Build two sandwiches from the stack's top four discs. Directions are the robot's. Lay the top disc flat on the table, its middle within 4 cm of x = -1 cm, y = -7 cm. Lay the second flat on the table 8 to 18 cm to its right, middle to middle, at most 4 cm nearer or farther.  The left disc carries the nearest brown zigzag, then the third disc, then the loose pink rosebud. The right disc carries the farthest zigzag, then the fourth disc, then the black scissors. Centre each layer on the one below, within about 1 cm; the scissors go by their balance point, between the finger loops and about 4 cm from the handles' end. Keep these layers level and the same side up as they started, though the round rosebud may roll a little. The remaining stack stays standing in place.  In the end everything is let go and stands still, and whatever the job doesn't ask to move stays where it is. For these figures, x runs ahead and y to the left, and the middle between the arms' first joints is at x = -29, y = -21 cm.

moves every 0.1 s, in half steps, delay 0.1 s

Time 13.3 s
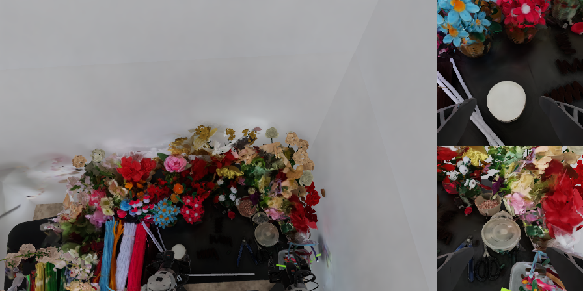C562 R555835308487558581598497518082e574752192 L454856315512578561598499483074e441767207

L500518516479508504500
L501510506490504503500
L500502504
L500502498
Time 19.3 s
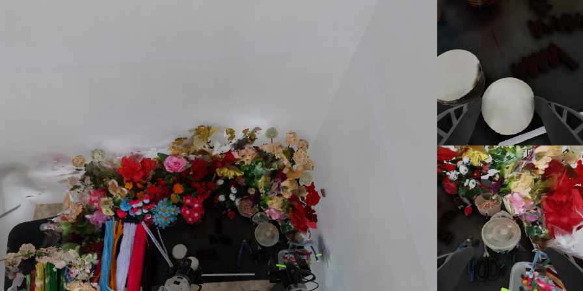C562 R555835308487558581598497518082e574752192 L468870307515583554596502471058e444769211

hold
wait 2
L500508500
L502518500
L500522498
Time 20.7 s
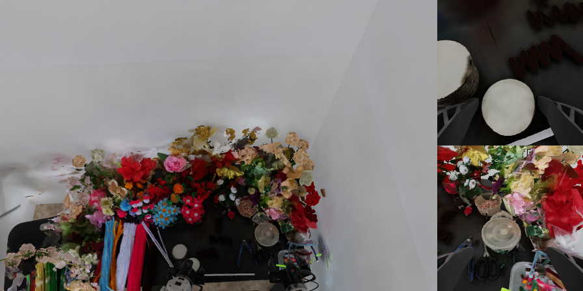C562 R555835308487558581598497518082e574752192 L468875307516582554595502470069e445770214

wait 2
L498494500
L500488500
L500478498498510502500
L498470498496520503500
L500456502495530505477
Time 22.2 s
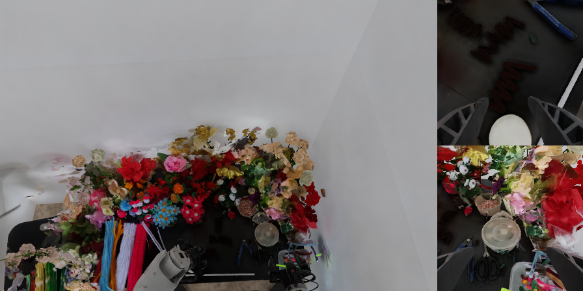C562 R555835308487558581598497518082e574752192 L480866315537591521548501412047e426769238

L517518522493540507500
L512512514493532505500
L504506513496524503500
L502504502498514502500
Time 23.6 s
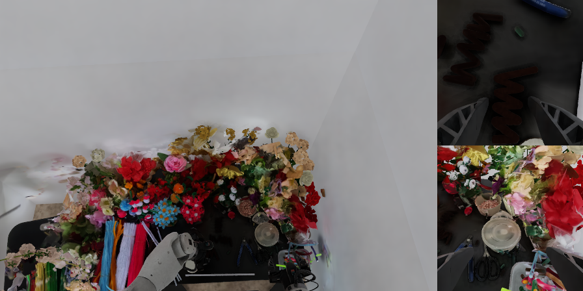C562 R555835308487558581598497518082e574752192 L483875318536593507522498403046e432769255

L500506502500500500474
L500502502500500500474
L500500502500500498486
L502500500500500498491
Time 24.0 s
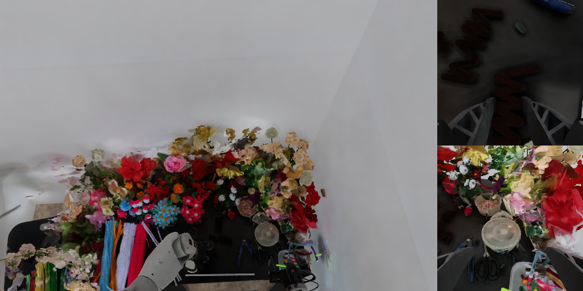C562 R555835308487558581598497518082e574752192 L483876318537593507522498402030e433769256

L500500500500498500491
L500500500500498500491
hold
hold
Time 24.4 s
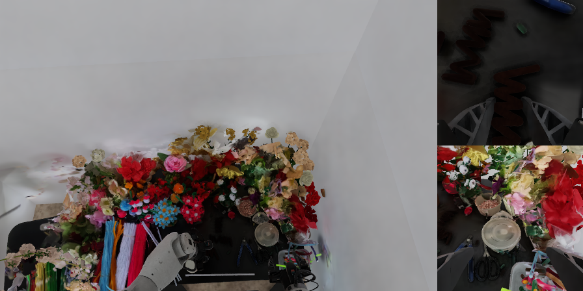C562 R555835308487558581598497518082e574752192 L483876318536593507523498403030e432769255

L502490500
L502482500
L485472492500488500490
L470466480500478500490
L452476466500468500490
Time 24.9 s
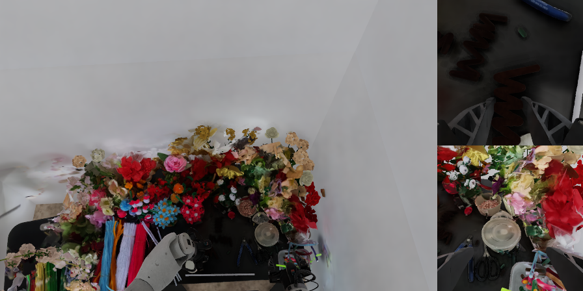C562 R555835308487558581598497518082e574752192 L481872317536593509529498404030e429768251

L442486461500462500490
L445496459500460500490
L456496468500458500490
L472498478500466500490
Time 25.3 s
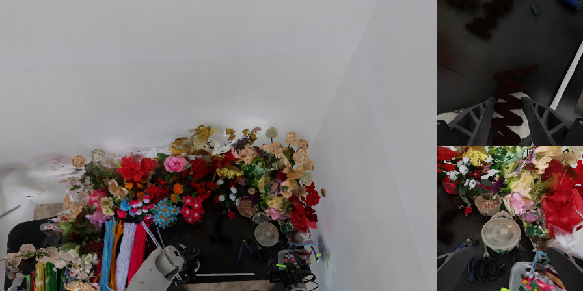C562 R555835308487558581598497518082e574752192 L470869310532593519555498416030e423768237

L485498488500472500490
L499498494500484498490
hold
hold
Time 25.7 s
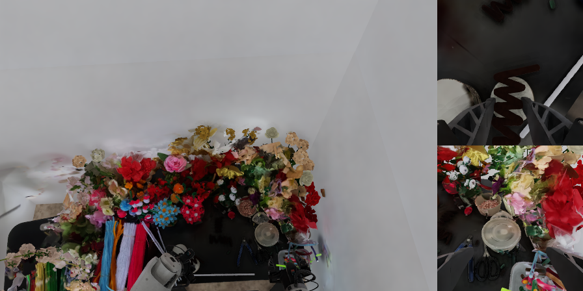C562 R555835308487558581598497518082e574752192 L467869307529593524568498426030e425768229

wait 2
L500510500
L502520498
L500526498
L500524500
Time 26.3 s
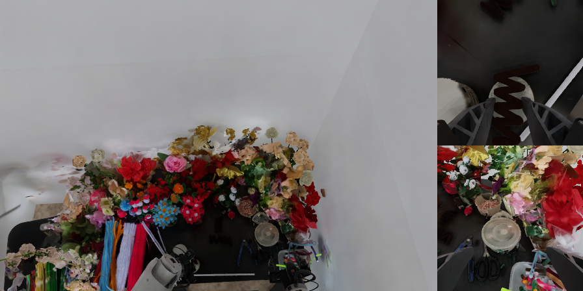C562 R555835308487558581598497518082e574752192 L467872307529593524568498427030e426768229

L498516500
L498510502
L500506504500500502514
L500502502500500502512
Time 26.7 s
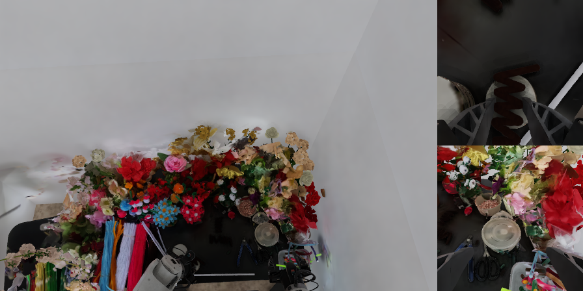C562 R555835308487558581598497518082e574752192 L467875307529593524568498427032e427769230

L500500500500502500507
hold
hold
hold
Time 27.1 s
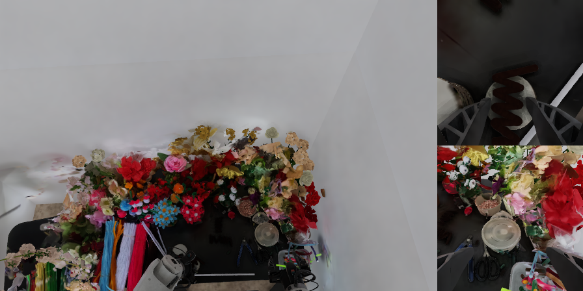C562 R555835308487558581598497518082e574752192 L467875307529593524568498426041e427769231

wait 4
L500490500
L500480500
L500458502
L496440503
L476440529506478497532
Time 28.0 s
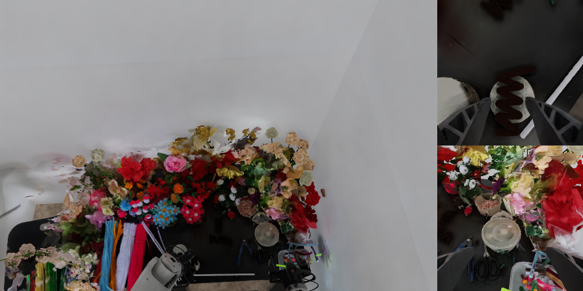C562 R555835308487558581598497518082e574752192 L466867308528593523567498426041e426768228

L460448547511458493532
L456472543515444492518
L463492538517434490500
L480504516513442490500
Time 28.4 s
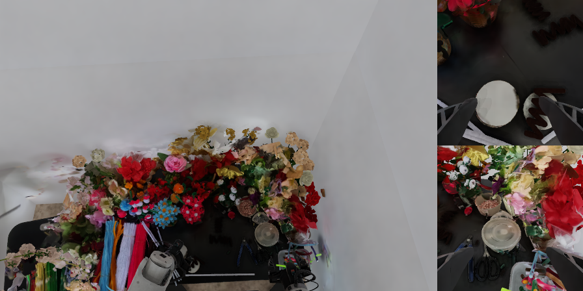C562 R555835308487558581598497518082e574752192 L458860317522589541588501452072e429768222

L485504508511450491500
L494504501505472495500
L499504496500492498500
L496500498
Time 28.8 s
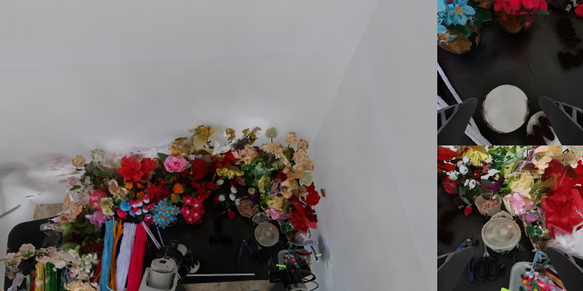C562 R555835308487558581598497518082e574752192 L456860319513585551598498478072e441771216

hold
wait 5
L500510500
L500520498
L500524500
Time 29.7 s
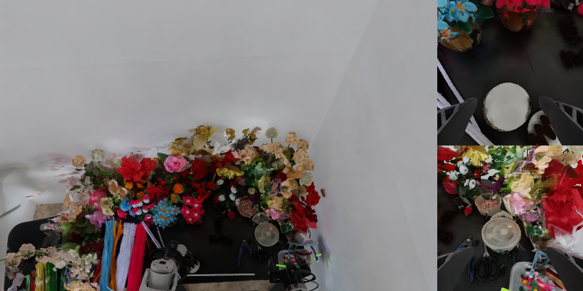C562 R555835308487558581598497518082e574752192 L455862319513585552598498479072e441771216

L500524500
L500518502
L502512500
L502504502
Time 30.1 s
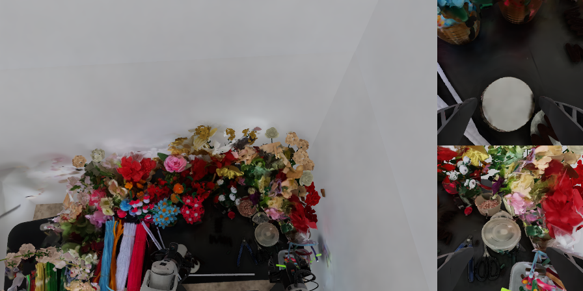C562 R555835308487558581598497518082e574752192 L455866318513585551598498479072e442771218

L502502502
L500502504500502500478
L500500504500502500478
L500500504500502502488
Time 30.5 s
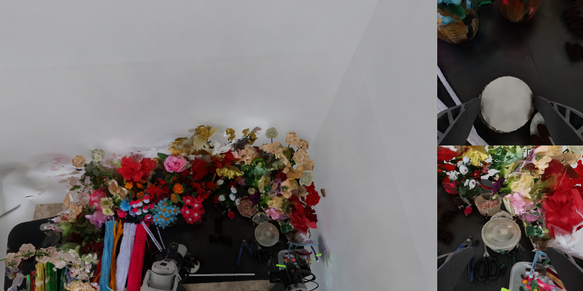C562 R555835308487558581598497518082e574752192 L455867318513585551598498479058e442771218

L502500502500500502492
L500500502500500500492
L500500500500500500492
hold
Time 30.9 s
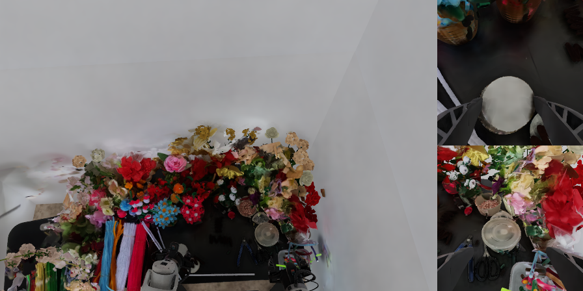C562 R555835308487558581598497518082e574752192 L456867318513585551598498478058e442771218

L502488500
L504474500
L533476490500508500490
L562486484500516500490
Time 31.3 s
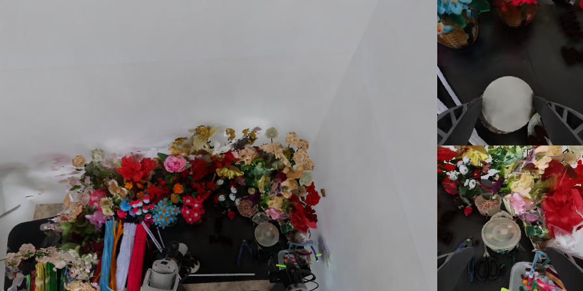C562 R555835308487558581598497518082e574752192 L457863319513585551597499477058e442771217

L598504474500524498490
L619516470500528498490
L623528465498530500490
L614530472500532500490
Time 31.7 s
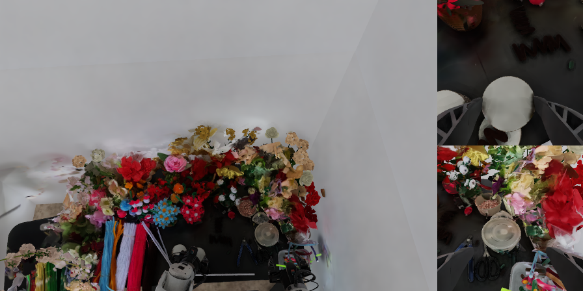C562 R555835308487558581598497518082e574752192 L477865313522585548592499460058e444771217

L591526479500530500490
L573520481498528500490
L548512490500524500490
L529508494500520500490
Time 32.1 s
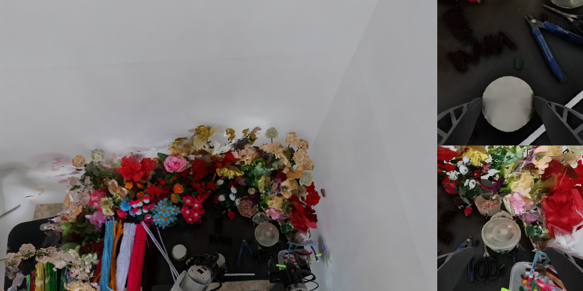C562 R555835308487558581598497518082e574752192 L495869309532585542581498442058e446773222

L508506497500510500490
hold
hold
hold
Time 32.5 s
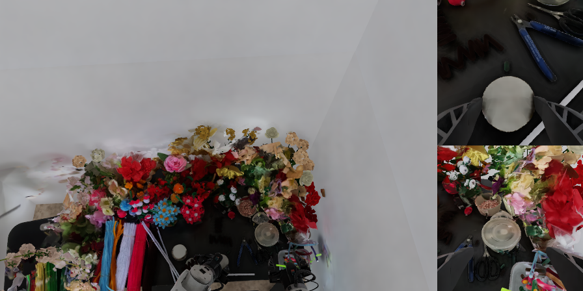C562 R555835308487558581598497518082e574752192 L498870309534585540577498437058e445773224

hold
L498508498
L499518496
L498520498
L500518498
L500514500
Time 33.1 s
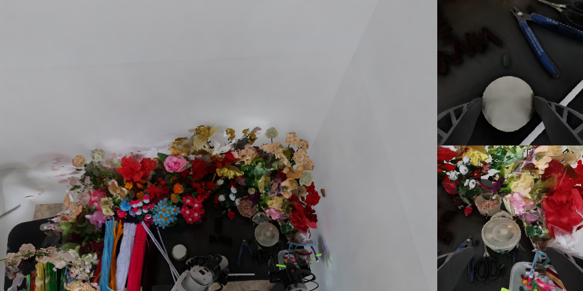C562 R555835308487558581598497518082e574752192 L497874308535585540577498436058e446773225

L500510500
L502502502500500500514
L502500502500500500512
L504500502500500500507
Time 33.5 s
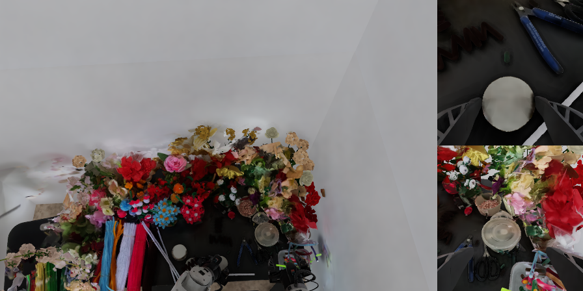C562 R555835308487558581598497518082e574752192 L497875308535585540577498436069e446774225

hold
hold
hold
hold
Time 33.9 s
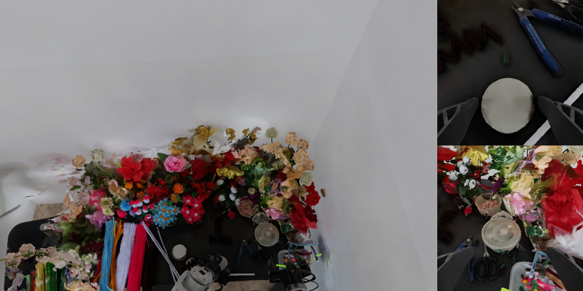C562 R555835308487558581598497518082e574752192 L497875308535585540577498436069e446774226

L500486500
L500474500
L499468526500492500500
L496468552500486500500
L496476594500478500477
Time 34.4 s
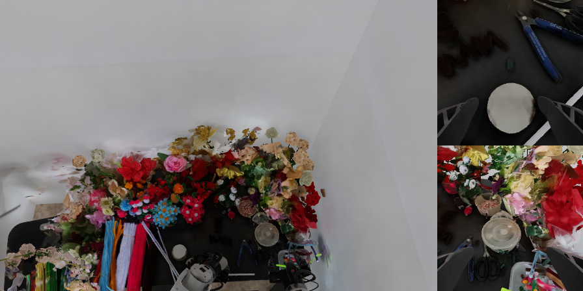C562 R555835308487558581598497518082e574752192 L497871311533586540579498439069e447774226

L494492618500472500477
L495498622500470500487
L490506612496468501500
L493506590496468501500
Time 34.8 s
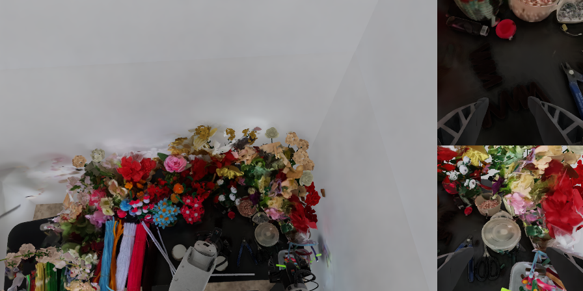C562 R555835308487558581598497518082e574752192 L496868335524586546590498457046e457775240

L495504570498470502500
L497506540498478500500
L499504526498482500500
L497506510498490502500
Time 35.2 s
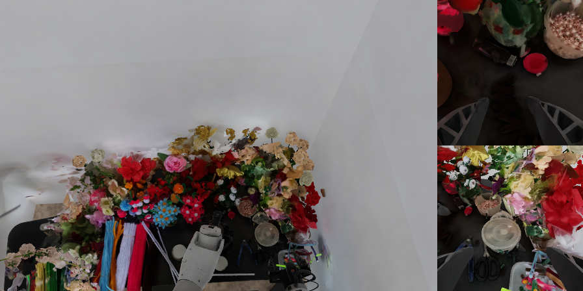C562 R555835308487558581598497518082e574752192 L495869349513587548597499477046e466772253

hold
hold
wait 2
L496512501500498500500
L496524501
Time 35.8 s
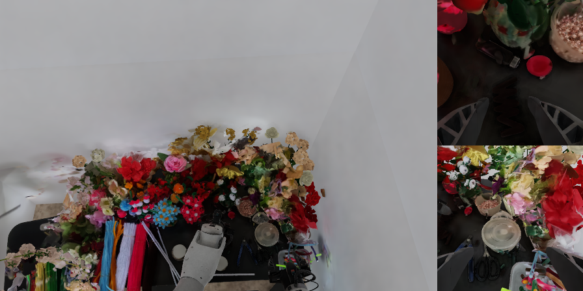C562 R555835308487558581598497518082e574752192 L495870349512587549598499478046e468771255

L500528500498498500500
L500528498
L500520498
L500514496
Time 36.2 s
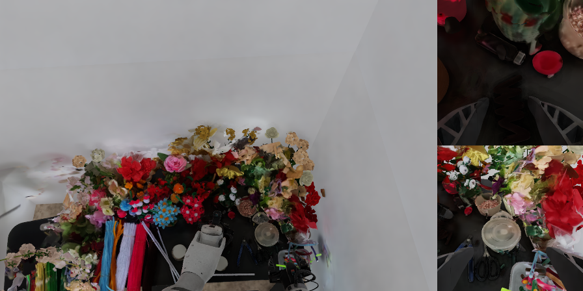C562 R555835308487558581598497518082e574752192 L495874350511587548598499479046e469770259

L504504500500500498475
L504502500500498498475
L502500500500500500487
L502500498500500500491
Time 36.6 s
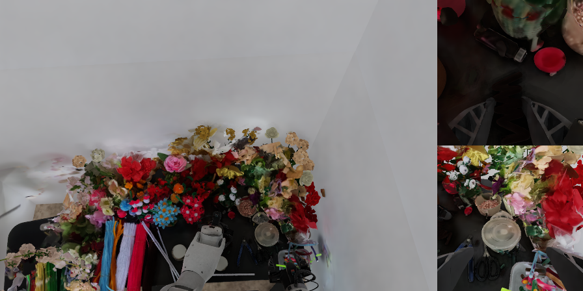C562 R555835308487558581598497518082e574752192 L495876350512587548598498479030e469770260

L502500498500500500491
L500502498500500500491
hold
L500488498
L500476496
L501468474502508500490
L502466448502514500490
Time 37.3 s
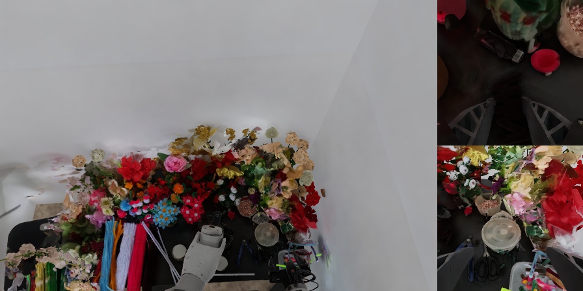C562 R555835308487558581598497518082e574752192 L495871347513587548597499477030e467772253

L505480410500520500490
L509488392502526498490
L506498382500530500490
L506498386500530500490
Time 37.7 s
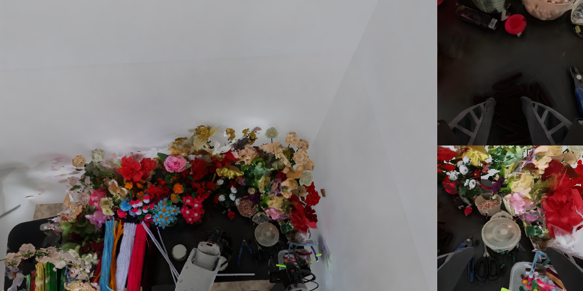C562 R555835308487558581598497518082e574752192 L496870325521587545592499460030e458775234

L507496410502530498490
L507498426500528500490
L503496456500522500490
L503498472500518500490
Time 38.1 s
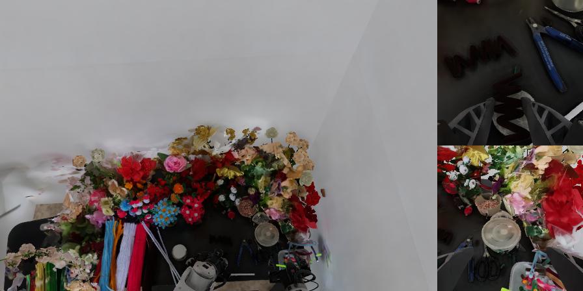C562 R555835308487558581598497518082e574752192 L497870309530587539582498443030e449774223

L499498492502510500490
hold
hold
hold
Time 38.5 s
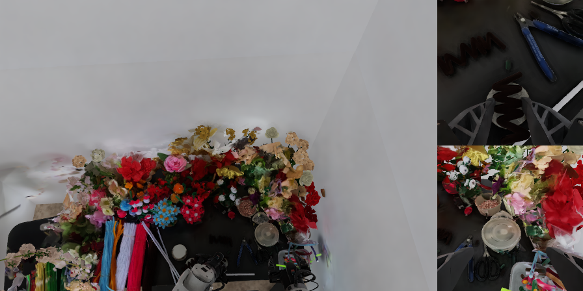C562 R555835308487558581598497518082e574752192 L497869308531587539580498439030e447773223

hold
L499510496
L497520494
L495524493
L498520502
L500514504
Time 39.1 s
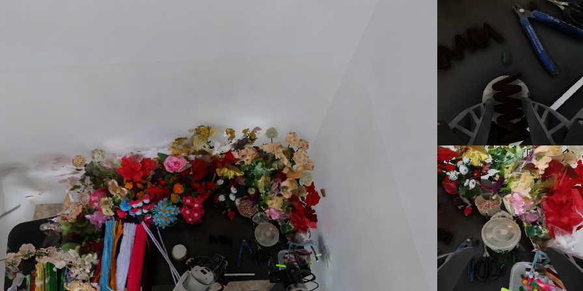C562 R555835308487558581598497518082e574752192 L497873307532587539579498439030e447773223

L500510504
L501504504500500500514
L501500504500500500512
L501500504500500500507
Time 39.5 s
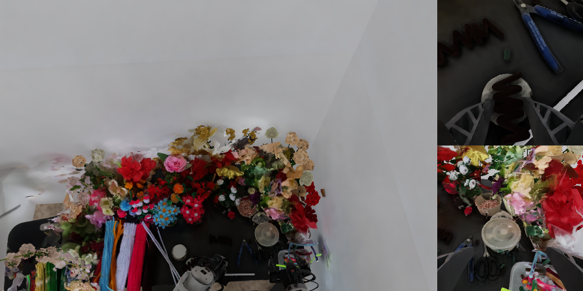C562 R555835308487558581598497518082e574752192 L497875307531587538579498439037e447774224

hold
hold
hold
hold
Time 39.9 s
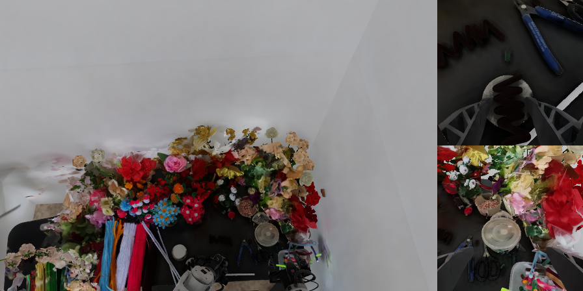C562 R555835308487558581598497518082e574752192 L497875307531587538579498439040e447773224

hold
L498486500
L498472500
L471462506502492500532
L446458513502486500532
L406464525502478500519
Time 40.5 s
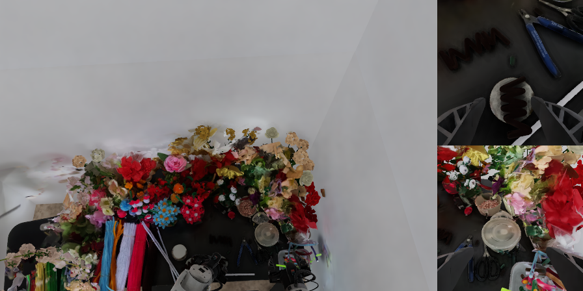C562 R555835308487558581598497518082e574752192 L493869308530587540581498442061e445773222

L383470534504474499500
L373480533502472500500
L381482530502470500500
L402486524502472500500
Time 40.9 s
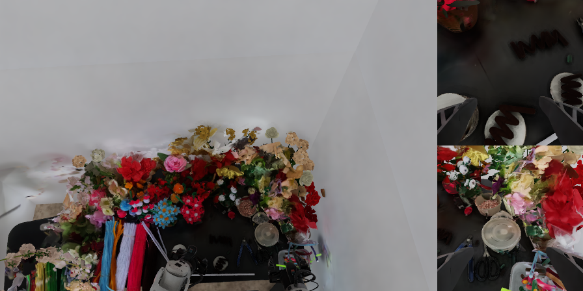C562 R555835308487558581598497518082e574752192 L470863315523586546591498459072e440771218

L419492518502474500500
L450496512502478500500
L469498504502480500500
L488502499500490498500
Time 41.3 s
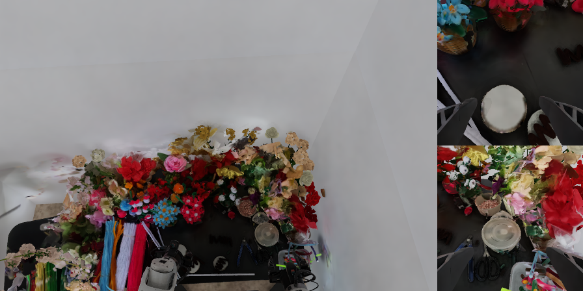C562 R555835308487558581598497518082e574752192 L456861319514585551597499476072e440771217

L494500497
hold
L496500500
L496500500
L496500500
hold
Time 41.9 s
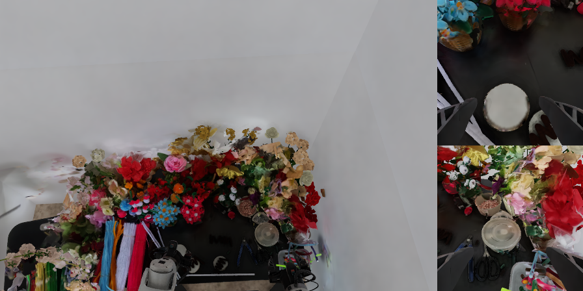C562 R555835308487558581598497518082e574752192 L455861319513585551598498478072e441771216

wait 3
L498510500
L498520498
L500524500
L504522500
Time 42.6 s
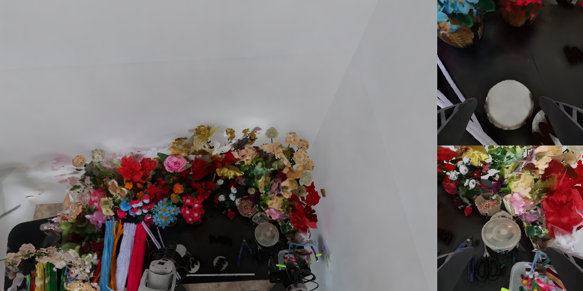C562 R555835308487558581598497518082e574752192 L454864318513585551598498478072e441771217

L504516502
L502512502
L501504504
L504502502
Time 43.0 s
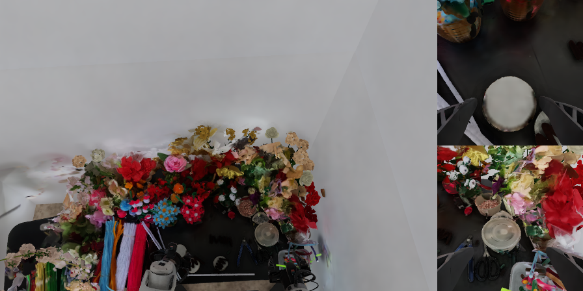C562 R555835308487558581598497518082e574752192 L454867318513585551598498478072e442771218

L504500502500500500477
L504500502500500500477
L503500504500500500488
L503500504500500500492
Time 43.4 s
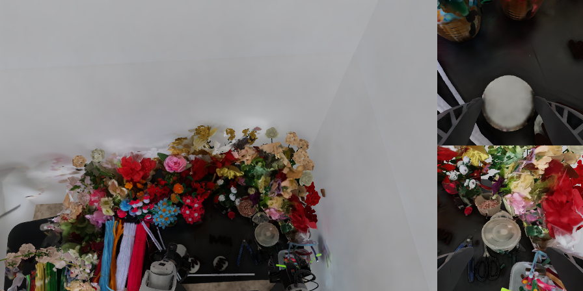C562 R555835308487558581598497518082e574752192 L454867318513585551598498478059e442771218

L502500502500500502492
L500500500500500502492
hold
hold
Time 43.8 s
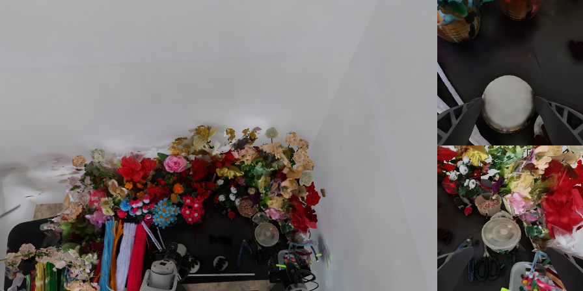C562 R555835308487558581598497518082e574752192 L455868318513585551598499478059e442771218

L502492500
L502482500
L514480486500502500490
L526484471500504500490
L544498457500508500490
